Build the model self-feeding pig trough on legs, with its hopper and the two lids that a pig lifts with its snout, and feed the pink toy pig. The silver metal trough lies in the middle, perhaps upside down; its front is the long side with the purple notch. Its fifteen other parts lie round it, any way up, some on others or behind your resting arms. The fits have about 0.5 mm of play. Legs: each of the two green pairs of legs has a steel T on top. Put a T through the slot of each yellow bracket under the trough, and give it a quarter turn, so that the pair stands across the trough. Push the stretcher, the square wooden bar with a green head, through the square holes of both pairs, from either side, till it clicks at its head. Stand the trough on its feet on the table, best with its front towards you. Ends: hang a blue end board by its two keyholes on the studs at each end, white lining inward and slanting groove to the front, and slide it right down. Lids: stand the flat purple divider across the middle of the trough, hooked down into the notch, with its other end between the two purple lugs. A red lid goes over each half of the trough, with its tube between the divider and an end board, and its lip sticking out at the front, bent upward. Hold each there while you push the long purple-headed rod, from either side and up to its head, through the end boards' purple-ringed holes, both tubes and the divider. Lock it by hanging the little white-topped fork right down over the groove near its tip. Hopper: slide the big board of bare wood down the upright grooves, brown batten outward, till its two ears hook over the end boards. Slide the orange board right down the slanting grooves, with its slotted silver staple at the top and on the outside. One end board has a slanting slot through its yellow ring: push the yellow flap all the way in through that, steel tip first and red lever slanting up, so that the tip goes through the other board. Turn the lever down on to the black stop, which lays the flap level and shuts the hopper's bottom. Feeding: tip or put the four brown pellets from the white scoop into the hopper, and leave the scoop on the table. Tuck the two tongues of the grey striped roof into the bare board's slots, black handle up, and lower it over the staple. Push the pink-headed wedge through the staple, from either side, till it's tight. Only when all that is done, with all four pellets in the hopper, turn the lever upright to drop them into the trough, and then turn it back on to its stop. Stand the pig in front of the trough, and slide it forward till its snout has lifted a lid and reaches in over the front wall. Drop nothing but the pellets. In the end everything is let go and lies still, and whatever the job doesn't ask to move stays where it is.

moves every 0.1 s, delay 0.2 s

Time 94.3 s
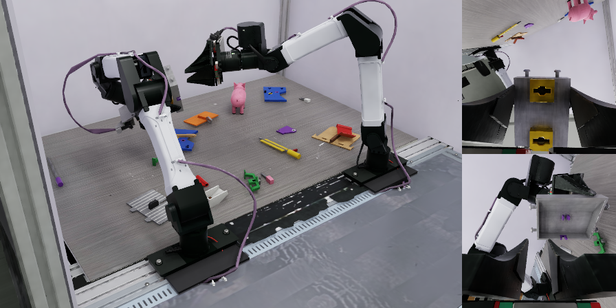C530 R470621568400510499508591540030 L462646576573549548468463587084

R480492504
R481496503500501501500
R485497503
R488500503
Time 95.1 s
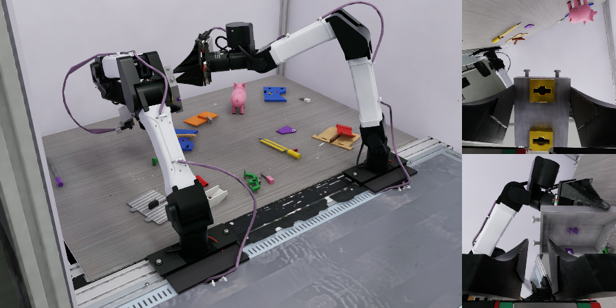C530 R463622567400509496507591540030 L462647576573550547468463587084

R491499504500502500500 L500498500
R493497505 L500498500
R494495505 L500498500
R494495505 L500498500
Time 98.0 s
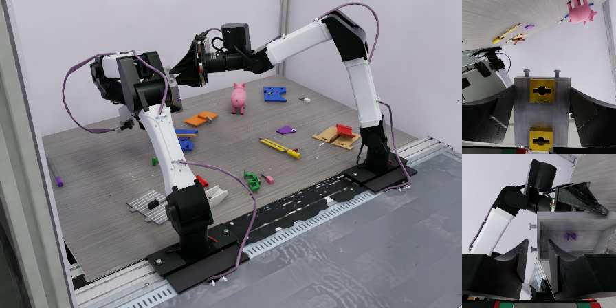C530 R460622568400510498508591540018 L461647576573550547469463587084

hold
hold
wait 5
L500499501500500500514
L500499501500500500506
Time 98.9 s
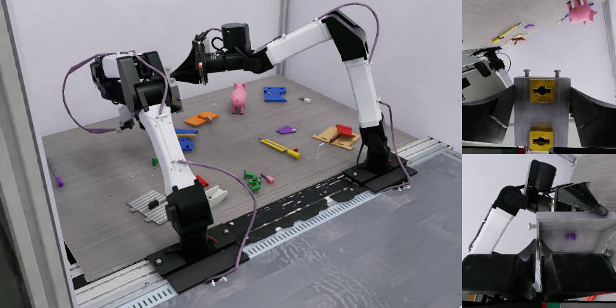C530 R460622568400510498508591540004 L461647576573550547469463587084

L500499500500500500506
R501498499 L500502500
R501496498 L500505500
R501495498 L500506501
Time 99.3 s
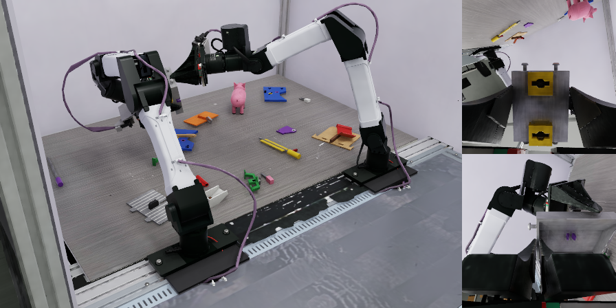C530 R460623569401511499510591540004 L462645576573549548469462587089

R501495498 L500506501
R501495498 L498504499
R501495499 L496503497498501500500
R501495499 L492499492
R501496499 L488495488497501499500
R501496498 L480494487497500499500
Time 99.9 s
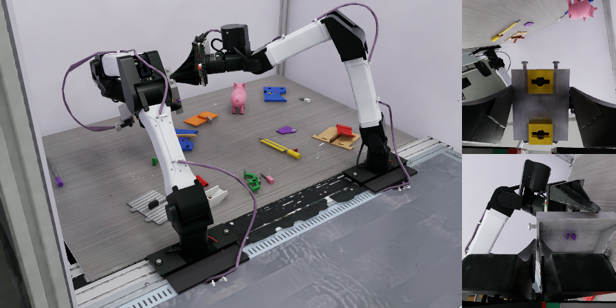C530 R460623569401511499510591540004 L462643576573549547470461587089

R501496498 L473492486498499500500
R502497498 L478501490
R502499497 L485510494497499498500
R502501497 L491517498496500497500
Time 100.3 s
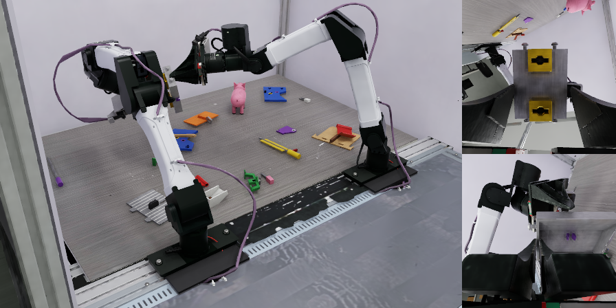C530 R460622569400509500508591540004 L456636572572550549470459586090

R502500497 L495519501497500498500
R509501512500502499497 L495519501497500498500
R515498528501507500497 L496520501496500497500
R517491541502510502497 L497520501496500498500
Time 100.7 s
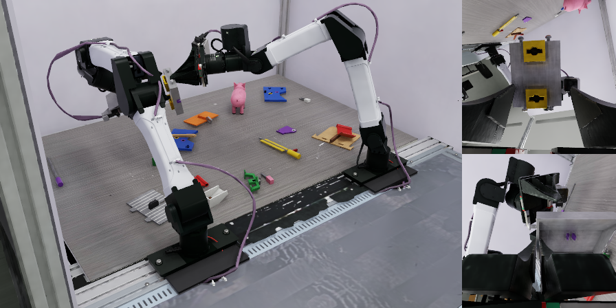C530 R460625568401513497511592539004 L455635571571550549469459586090

R519484548502512504497 L498518501496500498500
R520475556504514507497 L499511500
R523471557504515508497 L501504499
R529469563505516508497
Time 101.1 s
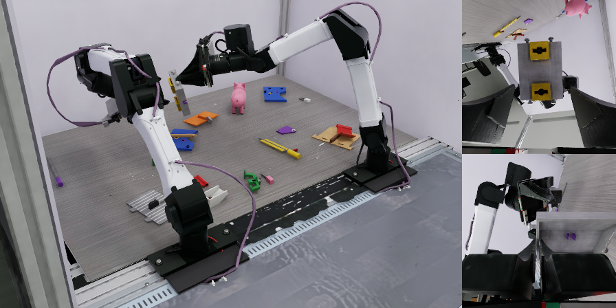C530 R465626577401515502515592537004 L454640572573549548468462587090

R534467569506518508497
R540461577507520509497 L510510492508512519490
R545458580507522510497 L519521485516524538490
R546458573508521510497 L522524479522532549483
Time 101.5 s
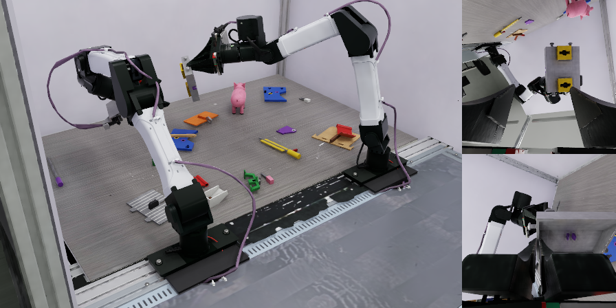C530 R474620594402512516517592536004 L454641571573550547469462587088

R545461565508519509497 L523516477526536553489
R536470552507516507497 L514509480528538553482
R528478542506513506497 L503513481527538552489
R518485528505510504497 L493521483524539551483
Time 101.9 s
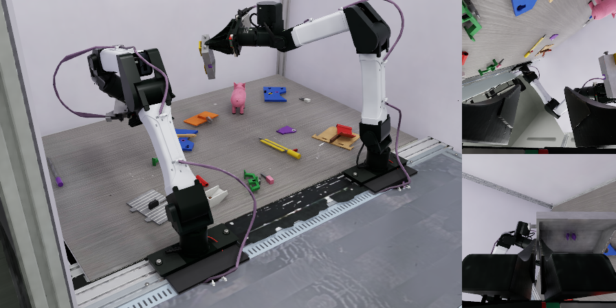C530 R486610613406505533518591537004 L462650564562569537515443581068

R511488519505507504497 L488527485521540551489
R508488513505506504497 L483528488519542550483
R507488512505506504497 L480527490517543550489
R507488512505506504497 L476524492515543549488
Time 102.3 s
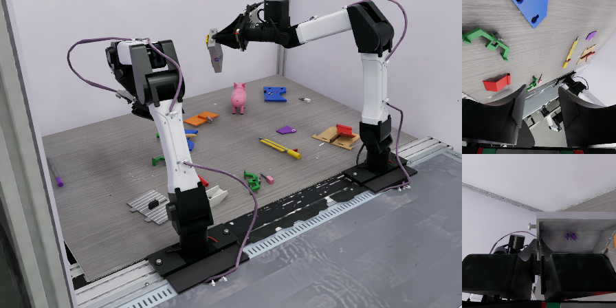C530 R489610617407505536519591537004 L462658558544584531564446555049

R507488512505506504497 L473522494513543548494
R507488511505505504497 L473518497511540543495
R506487511505505504497 L474514500509537539500
R504488508504504503497 L477509504508531531500
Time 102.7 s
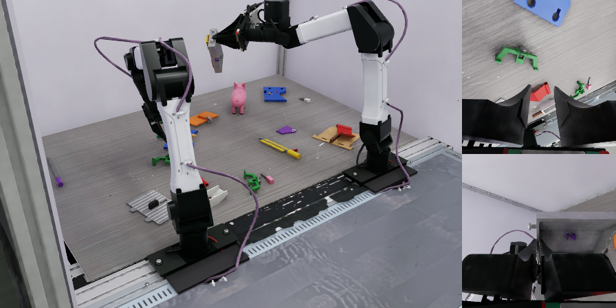C530 R490610618407504537519591537004 L459668552523594525595473516037

R502492504503502502497 L481504507508525525500
R500496501 L485505510506517517500
L488508510503510512500
R499502500 L491504511503505509500
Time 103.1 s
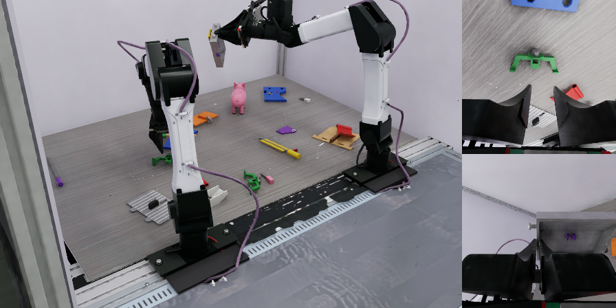C530 R491606620408500540517590541004 L456675551511597523599492489037

R499502500 L493502509502503507500
R499502500 L496502507501501506500
R499502500 L497502505501501505500
R499502499 L497501505501500505500
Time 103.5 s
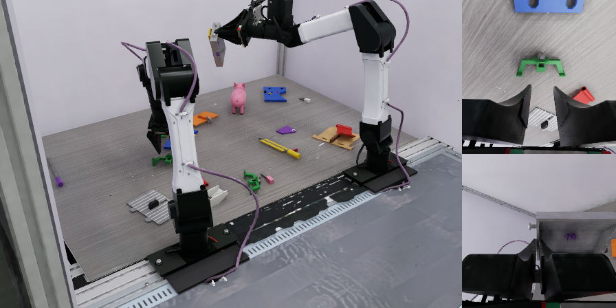C530 R491606620408499540517590541004 L454675552508597524599496484037

R499502500 L497501505501500504500
R499502499 L498501504501500504500
R499502500 L498501503
R499502500 L498501501
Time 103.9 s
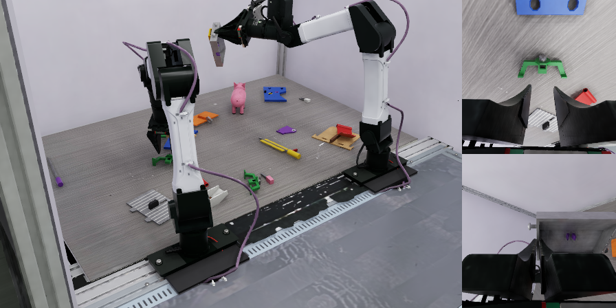C530 R491606620408499540517590541004 L454675553506597525599499484037

R499502500
R499502500
R499502500
hold
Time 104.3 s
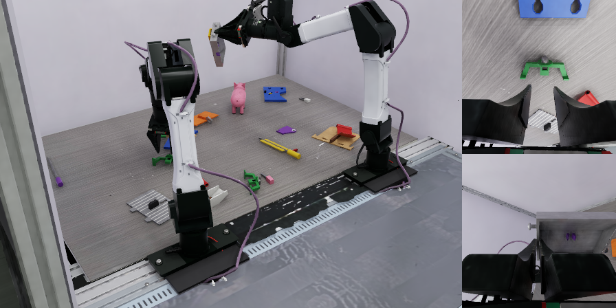C530 R491606620408499540517590541004 L453676554504597525599501484037

hold
hold
hold
hold
hold
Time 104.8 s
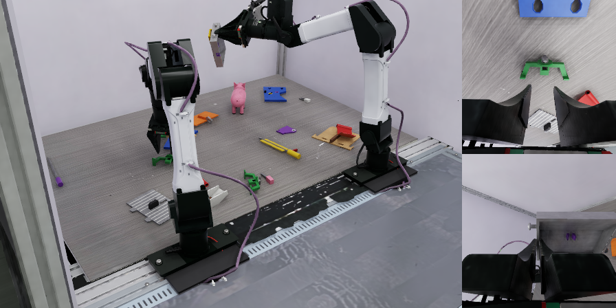C530 R491606620408500540518590540004 L453676554504597525599501484037

hold
L503505503500500498500
L505510506501500497500
L505510506501500497500
L506512507501500497500
L505510507
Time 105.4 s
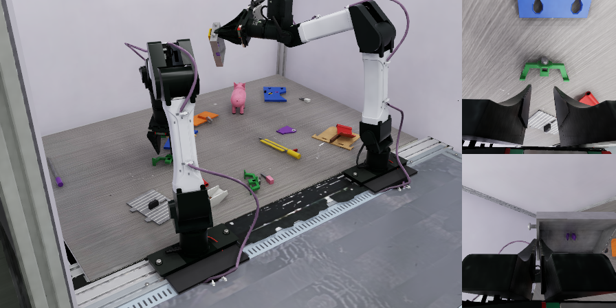C530 R491606620408500540518590540004 L453678554504597525599500484037

L505509508
L505510506
L504509505500501499500
L503509504
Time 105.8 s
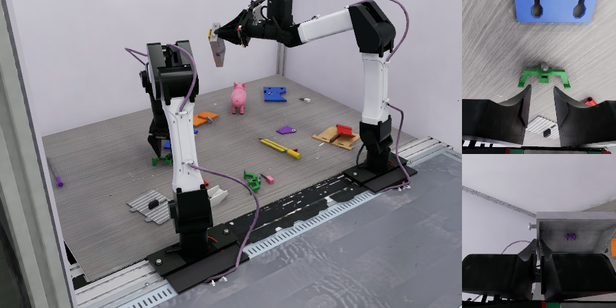C530 R491606620408500540518590540004 L453681555505597525599499484037

L502509504500501500500
L502507504
L502504504
L502502503
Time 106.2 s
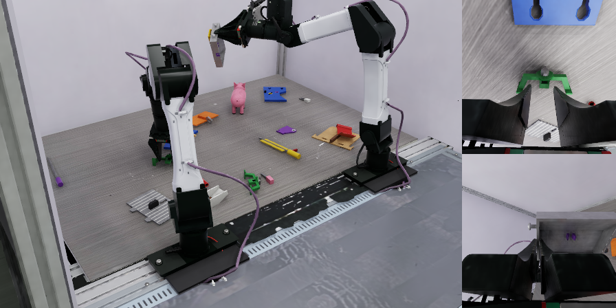C530 R491607620408500540518590540004 L453684555505597524599499484037

L502501503
L503500502
L503500502
L502500502
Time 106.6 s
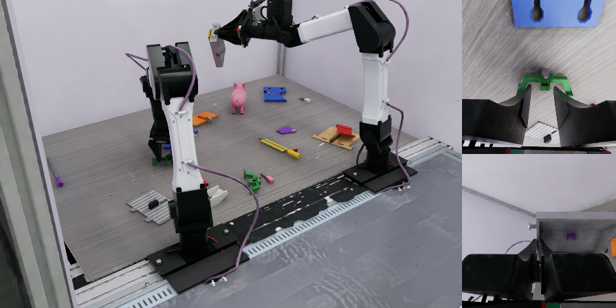C530 R491607620408500540518590540004 L453684556505597524599499484037

L501500501
hold
hold
hold
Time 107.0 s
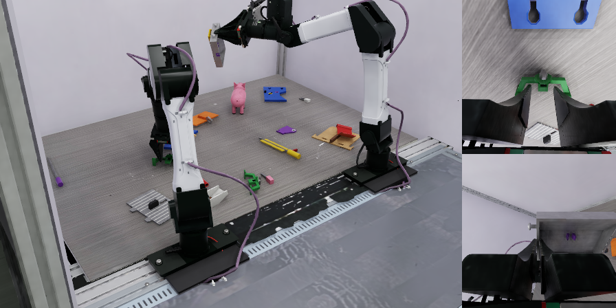C530 R491607620408500540518590540004 L454684556505597524599499483037

L500500500500499500463
L500500500500499500463
L500500500500500500476
L500500500500500500485
L500500500500500500485
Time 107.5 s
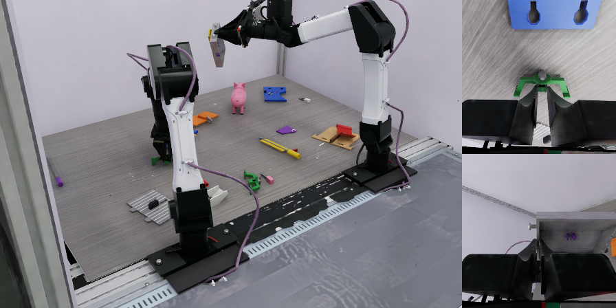C530 R491607620408500540518590540004 L454684556505597524599499483016

L500500500500500500485
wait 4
R494529482495492484497 L502480500
R488559465490484468497 L503460499500500498490
R495579450485478457497 L504449500501500498490
R506594440481476450497 L503442504504501499490
R525596426477473448497 L488433498513500503490
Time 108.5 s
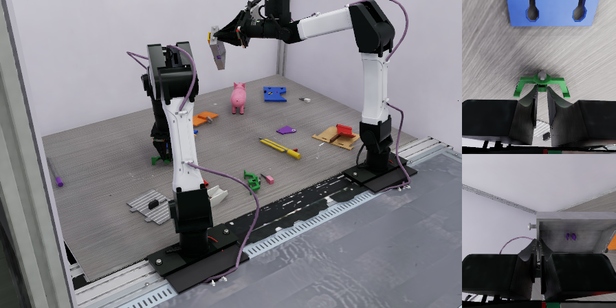C530 R489612618407516534529588539004 L454680556506597523599498483016

R541589420476472448497 L472424491520499508490
R555571416475472451497 L468411488529499518490
R563555413474472454497 L467405486534498528490
R564538419475475461497 L483422496538496535490
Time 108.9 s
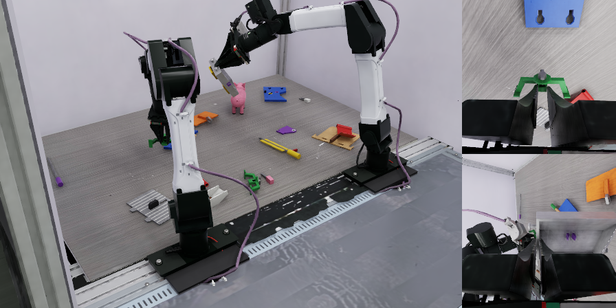C530 R493633602419558508557575534004 L450663555501593536599505485016

R562526426475478465497 L496439507540493539490
R558520439478482471497 L517463519543489538490
R552516448480486475497 L530474527547485535490
R541513458484490481497 L544480527550482528490
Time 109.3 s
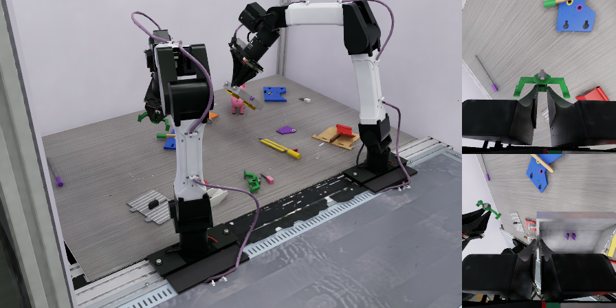C530 R506639587440578484571562535004 L452647551474573563592539492016

R530509465486492485497 L553479523553480520490
R522507471488494489497 L559474517552480510490
R518505474489495491497 L562475513549481502490
R515505475490496492497 L566473517542485497490
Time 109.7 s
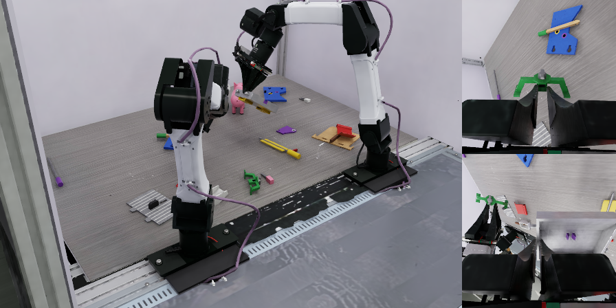C530 R512641582449583477575556536004 L474653555459540582578562509016

R515505476490496492497 L568471523536489494490
R514505478490497492497 L561478527526493493490
R513505482491498493497 L558483530519496493490
R511505488493499494497 L544489525513498495490
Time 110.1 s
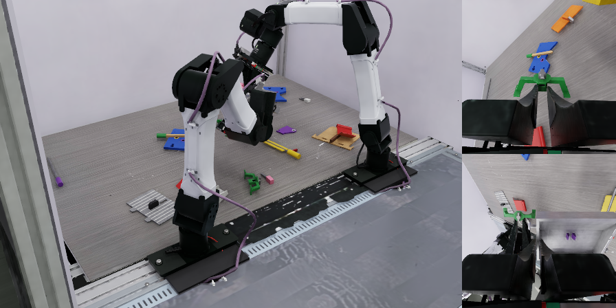C530 R513641579451583473574556536004 L499656561457516589577559526016

R509505492496500495497 L535495521508499498490
R507504495498500496497 L517495514504498500490
R504504497499500497497 L505490510502497501490
R502502499 L499485506502496500490
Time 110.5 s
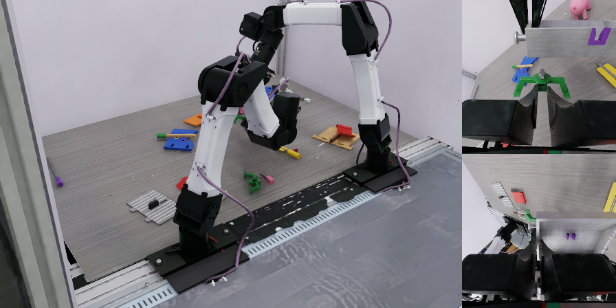C530 R515642576454583468576555534004 L512659567460512591578556527016

L497485505502496499490
R500502501 L497486504502496499490
R500502502 L496487503502496500490
R500502502 L497487503503496499490
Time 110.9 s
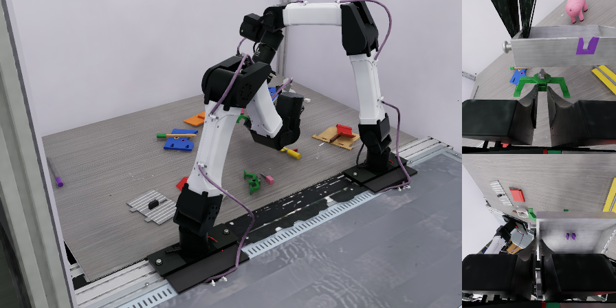C530 R516642576455583467577555534004 L513658568459512591578557527016

L496486503503496499490
L497488503503497499490
L498491501
L499494500
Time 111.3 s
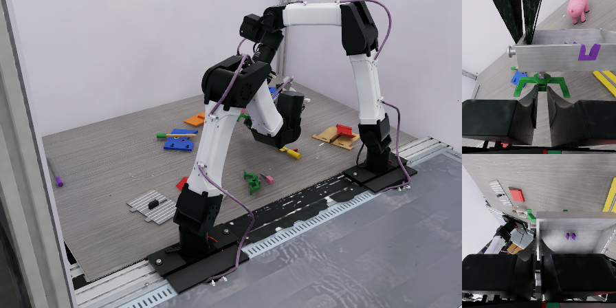C530 R516642576455583467577555533004 L513657568458511590577556530016

L499495500
L500495501
L500496501
L500496501
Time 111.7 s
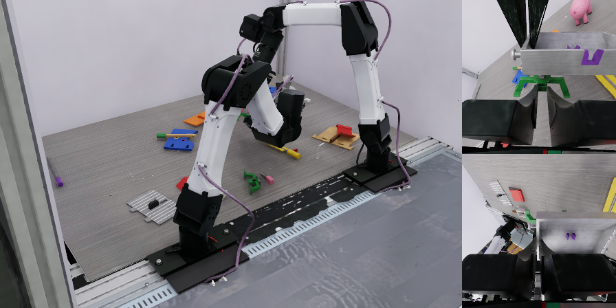C530 R516642576455583467577554533004 L513656568457511589577556531016

L500497500
L500497500
hold
hold
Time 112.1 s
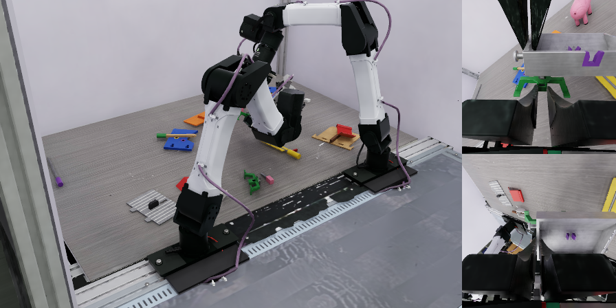C530 R516643576456583468577554534004 L513655568457510590577556531016

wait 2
L503500501500500499490
L505498501499499499490
L507498502
L505497502499498499490
